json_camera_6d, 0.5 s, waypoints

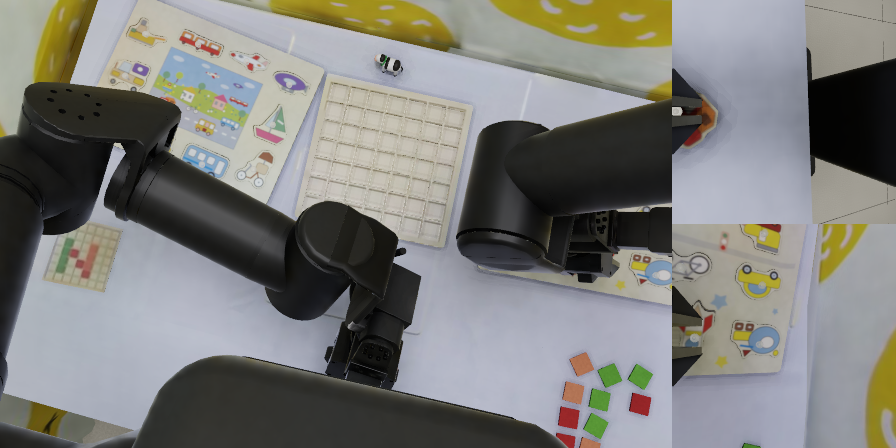R 350 40 745, 62 21 75, -13 98 -16, 16. L 19 217 759, -15 60 78, -95 -30 4, 7. Camera 821, 0 -16 -99
{"right": {"position": [0.350, 0.040, 0.745], "rotation": [0.771, 0.000, -0.637, -0.131, 0.978, -0.159], "gripper": 0.016}, "left": {"position": [0.019, 0.217, 0.759], "rotation": [-0.262, 0.739, -0.621, -0.953, -0.301, 0.043], "gripper": 0.007}}

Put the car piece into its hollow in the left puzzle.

{"right": {"position": [0.349, 0.040, 0.746], "rotation": [0.771, 0.000, -0.637, -0.132, 0.978, -0.160], "gripper": 0.017}, "left": {"position": [-0.028, 0.122, 0.730], "rotation": [-0.436, 0.647, -0.625, -0.863, -0.498, 0.086], "gripper": 0.000}}
